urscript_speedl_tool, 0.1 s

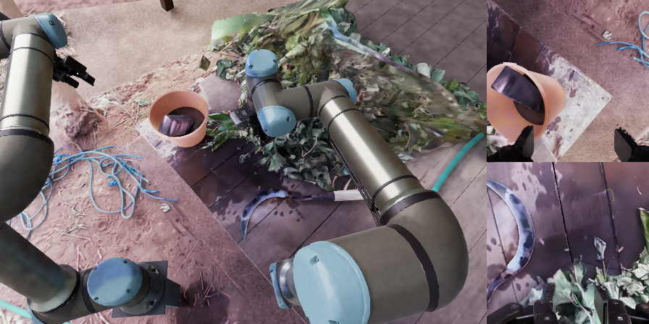R 42 799 513, 2 100 0, -50 0 87, 40. L -509 698 654, 45 89 6, -87 43 23, 78. Camera 1031, -1 88 47, 100 1 0

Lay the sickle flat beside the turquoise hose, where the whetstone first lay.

speedl(in_tool([-0.141, -0.207, 0.064, 0.21, -0.09, 0.85]), a=5) # right
rq_move(137) # right
speedl(in_tool([0.025, 0.048, -0.075, 0.20, -0.07, -0.03]), a=5) # left
rq_move(1) # left
